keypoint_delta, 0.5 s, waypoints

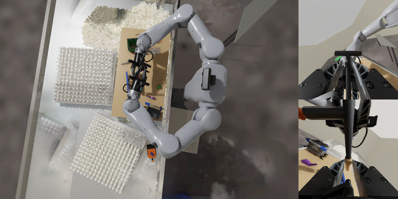R -101 922 220, -26 -1 -96, -83 -50 23, 18. L -41 834 253, 27 3 96, 83 49 -25, 26. Camera 1167, 0 100 7, 100 0 0

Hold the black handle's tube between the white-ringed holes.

R500500499485491504514509496 L502500503504503499497499501
